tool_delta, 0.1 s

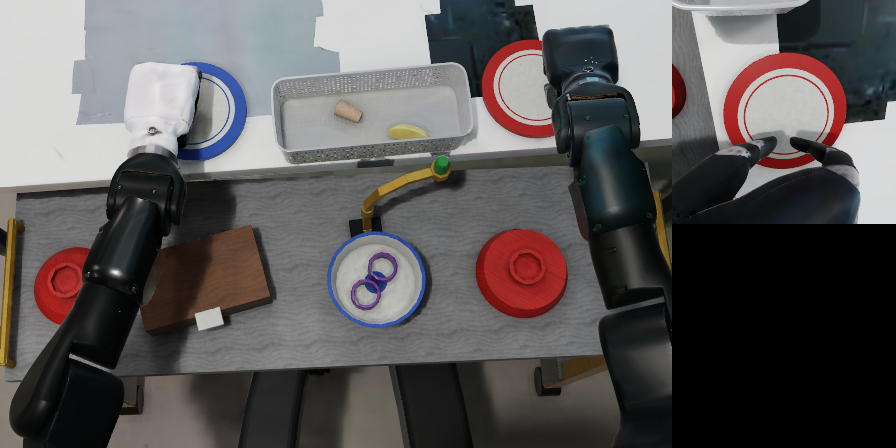R 266 955 470, 0 99 12, -4 -12 99, 11, tips -3 98 167, -4 136 176, -13 98 123, -34 102 116, -48 104 110. L -184 986 442, 4 99 16, 13 -16 98, 12, tips 3 126 130, 0 167 137, 10 127 91, 27 127 89, 49 130 87. Camera 1004, 0 96 28, 100 0 0

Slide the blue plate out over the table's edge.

R500500500500500500498t500499500 L493482499502500500498t500499500i500500500
